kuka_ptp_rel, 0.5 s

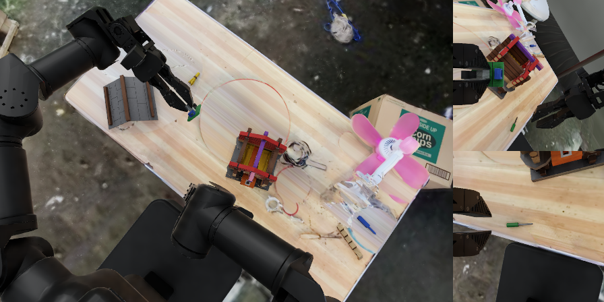R joints -118 -8 115 -111 83 -51 -7, 290 69 133, -5 23 -97, -98 -21 0, 22. L joints -96 54 -121 -54 68 -52 -81, 482 245 243, -6 -84 -54, -84 33 -42, 14. Camera 342 -12 985, 14 11 -98, 62 -78 0

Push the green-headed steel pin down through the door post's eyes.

R: PTP_REL {A1 7.23, A2 1.22, A3 -1.11, A4 2.65, A5 3.31, A6 -2.49, A7 2.82}
R: GRIP(22.0)
L: GRIP(0.0)
